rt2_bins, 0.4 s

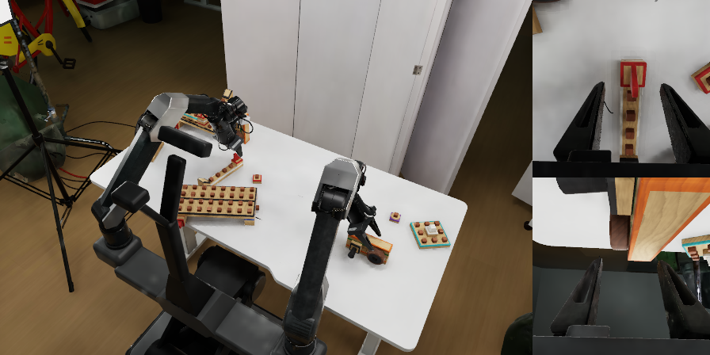R 331 -388 88, -1 -64 -77, 100 1 -3, 53. L 453 183 80, 34 -6 -94, -18 -98 0, 57. Camera -457 -517 1042, 61 38 -69, 53 -85 0

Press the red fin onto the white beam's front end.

0 128 128 127 128 127 128 111 128 128 128 128 128 128 99
